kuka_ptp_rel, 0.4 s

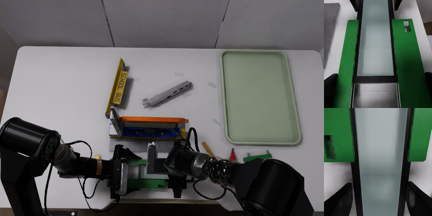R joints 58 111 -55 -5 38 -28, 170 -50 26, 1 -2 -100, 100 -1 1, 57. L joints -18 120 -20 67 -54 9, 165 78 20, 0 -79 -61, -100 1 -2, 93. Camera 32 2 929, 37 0 -93, 2 -100 1

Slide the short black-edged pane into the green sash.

R: PTP_REL {A1 0.79, A2 0.79, A3 -1.37, A4 0.06, A5 0.55, A6 0.73}
R: GRIP(15.7)
L: GRIP(51.5)
